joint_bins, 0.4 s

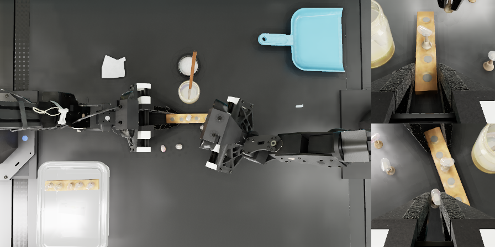R joints 5 7 40 -65 16 84, 12 -38 43, 19 61 -77, 95 -33 -3, 9. L joints 10 23 54 11 -54 -3, 37 35 13, -1 -92 -38, -100 1 1, 20. Camera 1 -4 778, 3 1 -100, -1 -100 -1

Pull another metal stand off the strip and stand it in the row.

155 140 110 148 186 171 17 128 128 128 128 128 128 0
